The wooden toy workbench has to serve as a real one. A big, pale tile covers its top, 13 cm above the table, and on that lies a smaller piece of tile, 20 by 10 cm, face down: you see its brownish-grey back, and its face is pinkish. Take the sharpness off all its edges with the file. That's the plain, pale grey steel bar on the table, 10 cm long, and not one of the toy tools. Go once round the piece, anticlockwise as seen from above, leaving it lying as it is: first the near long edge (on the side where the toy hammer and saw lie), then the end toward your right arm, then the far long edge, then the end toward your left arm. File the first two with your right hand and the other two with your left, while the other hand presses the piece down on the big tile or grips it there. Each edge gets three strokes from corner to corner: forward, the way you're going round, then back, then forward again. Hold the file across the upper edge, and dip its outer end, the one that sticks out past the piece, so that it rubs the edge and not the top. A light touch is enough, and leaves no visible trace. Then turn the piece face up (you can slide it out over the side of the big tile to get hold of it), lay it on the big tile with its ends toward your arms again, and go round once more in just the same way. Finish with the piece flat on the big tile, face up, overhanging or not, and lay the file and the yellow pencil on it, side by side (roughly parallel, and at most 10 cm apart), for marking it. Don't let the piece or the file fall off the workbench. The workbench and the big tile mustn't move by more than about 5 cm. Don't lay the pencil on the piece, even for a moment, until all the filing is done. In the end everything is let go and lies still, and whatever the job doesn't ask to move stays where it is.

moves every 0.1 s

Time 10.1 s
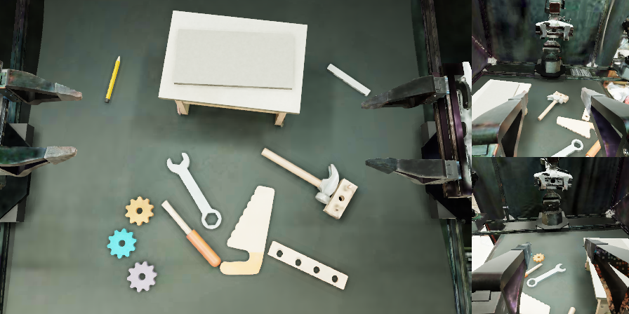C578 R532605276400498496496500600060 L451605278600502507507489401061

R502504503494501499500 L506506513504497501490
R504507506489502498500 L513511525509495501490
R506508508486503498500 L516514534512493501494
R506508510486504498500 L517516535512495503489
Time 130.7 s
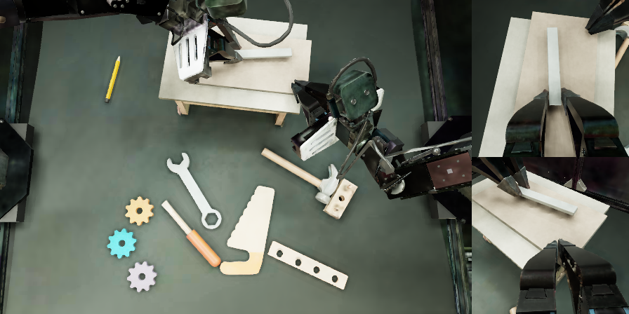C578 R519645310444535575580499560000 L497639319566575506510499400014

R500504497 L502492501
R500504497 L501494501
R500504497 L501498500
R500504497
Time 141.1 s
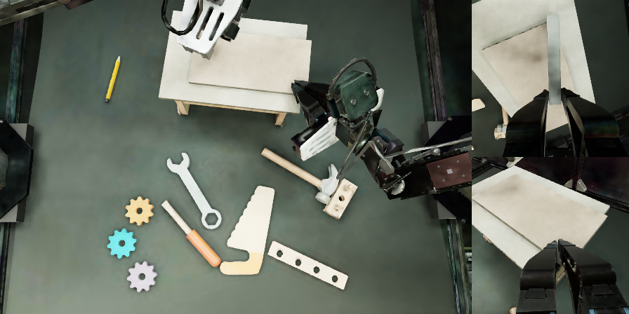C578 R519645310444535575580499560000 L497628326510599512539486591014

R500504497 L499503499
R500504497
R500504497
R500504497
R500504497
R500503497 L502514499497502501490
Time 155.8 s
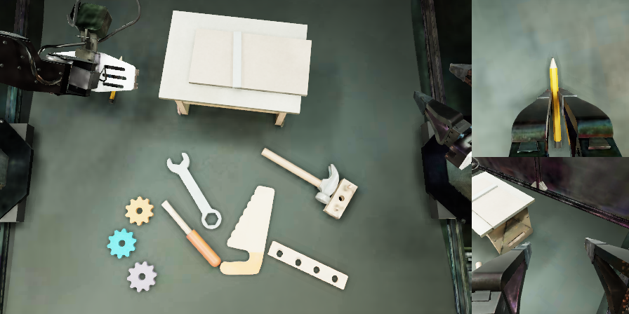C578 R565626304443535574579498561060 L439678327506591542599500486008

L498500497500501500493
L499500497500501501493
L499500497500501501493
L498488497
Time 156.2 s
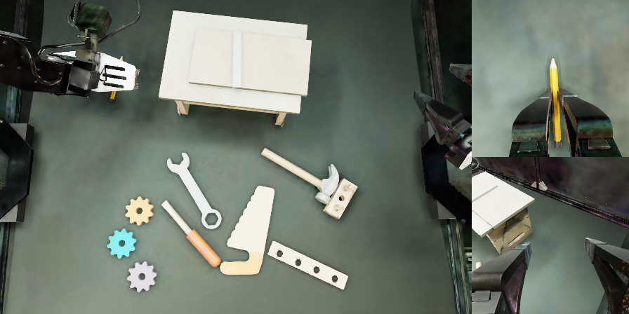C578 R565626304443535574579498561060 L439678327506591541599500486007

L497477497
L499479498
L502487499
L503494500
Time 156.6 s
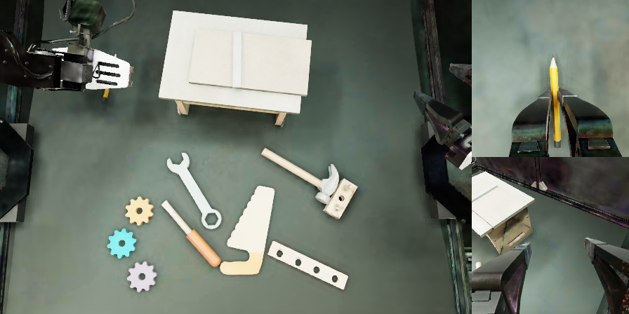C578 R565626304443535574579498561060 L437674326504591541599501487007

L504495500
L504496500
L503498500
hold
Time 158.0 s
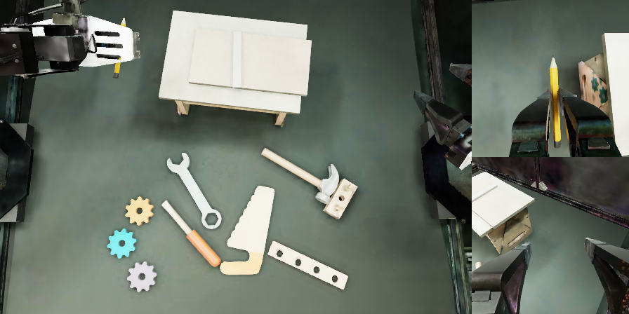C578 R565626304443535574579498561060 L453641326517583552598486490007

L539456496499496498493
L542460496498495500493
L543473496497495502493
L542483496496496503493
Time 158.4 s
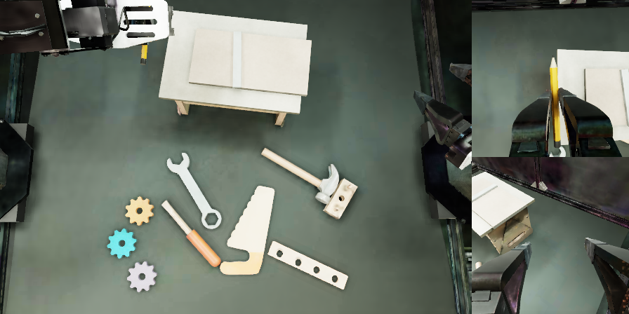C578 R565626304443535574579498561060 L467628325514585551599485496007

L539489496496497503493
L539498496496497504493
L540504496496497505493
L539508496496497506493
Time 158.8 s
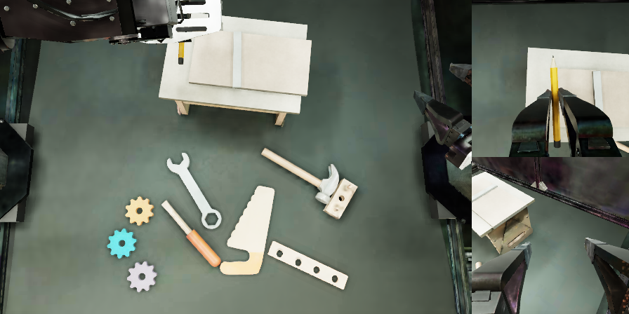C578 R565626304443535574579498561060 L481627325508588547600491501007

L533517497495497507493
L526527497495496510493
L519527499496496509493
L511520499497498505493
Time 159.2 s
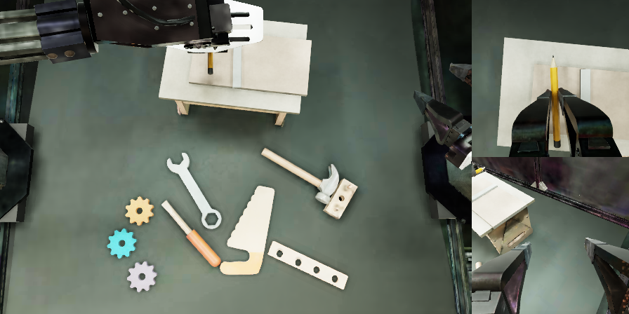C578 R565626304443535574579498561060 L490636324497591542600501505007

L505513500
L502509500
L501508501
L499507500500500500514
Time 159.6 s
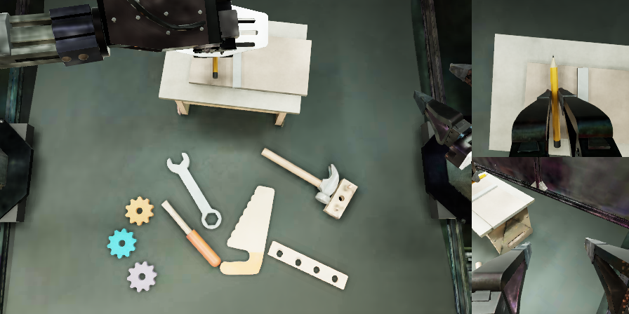C578 R565626304443535574579498561060 L492638324497591541600501505008

L498505501500499501513
L498503501501499501510
L498502501
L498501501
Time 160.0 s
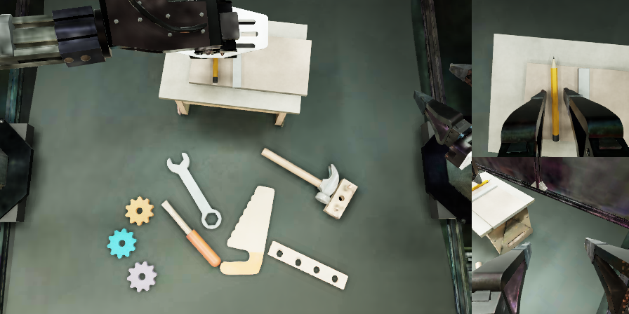C578 R565626304443535574579498561060 L491639324496591541600502505019

L498501500
L499486500
L499470500
L486457502500500499520
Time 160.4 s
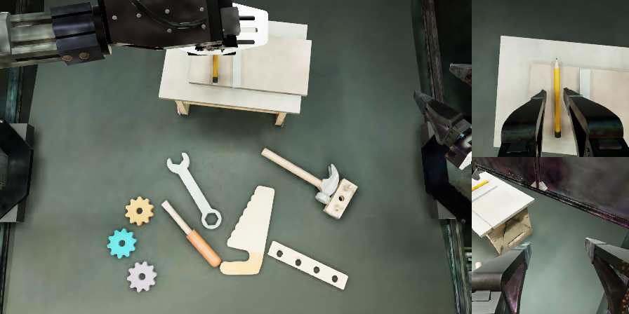C578 R565626304443535574579498561060 L490635324494591541600504505023

L472450504500500498520
L459447507500500497533
L451451510500499499523
L465469509500499499512
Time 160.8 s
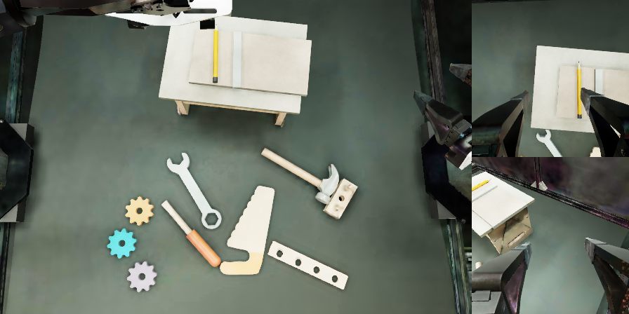C578 R565626304443535574579498561060 L478619325496591542600502505059

L482486505
L494497502
L498499501
L498498501
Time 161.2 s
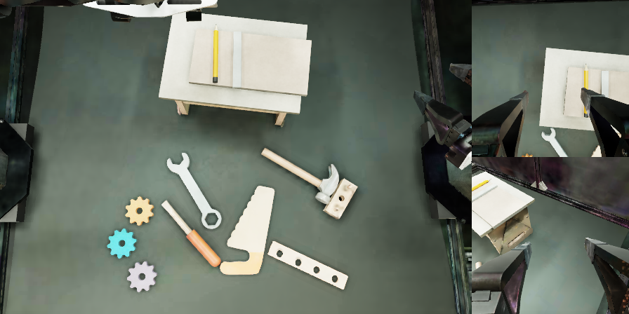C578 R565626304443535574579498561060 L475617325496591542600502505059

L498498501
L499498502
L499499502
hold
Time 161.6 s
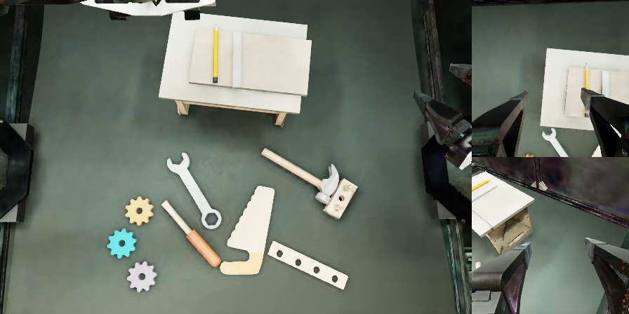C578 R565626304443535574579498561060 L475617326496591541600502505059

hold
hold
hold
hold
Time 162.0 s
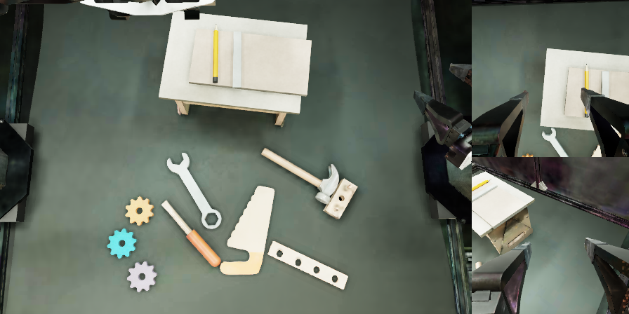C578 R565626304443535574579498561060 L475617326496591541600502505059

hold
hold
hold
hold
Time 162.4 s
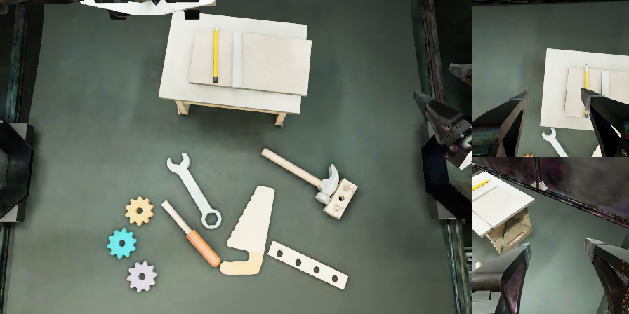C578 R565626304443535574579498561060 L475617326497591541600501505059

hold
hold
hold
hold
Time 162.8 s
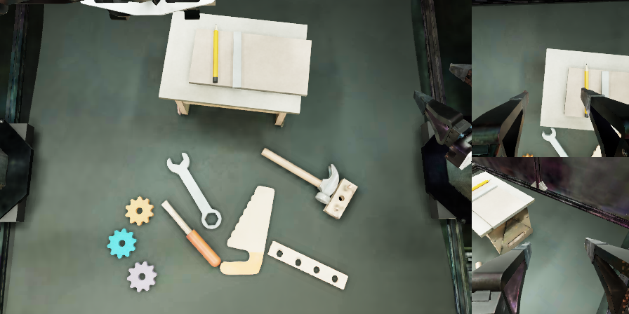C578 R565626304443535574579498561060 L475617326497591541600501505059

done
